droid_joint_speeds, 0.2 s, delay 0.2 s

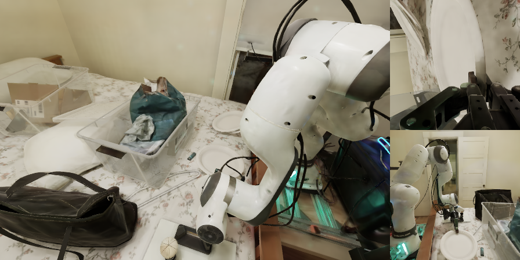R joints 50 37 -3 -129 -39 109 81, 315 118 71, 2 -88 -47, 1 47 -88, 10. Camera 341 569 692, 16 -75 -64, -96 -26 7

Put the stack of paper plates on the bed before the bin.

[-0.01, -0.01, 0.01, -0.02, 0.00, 0.03, -0.01, 1.00]
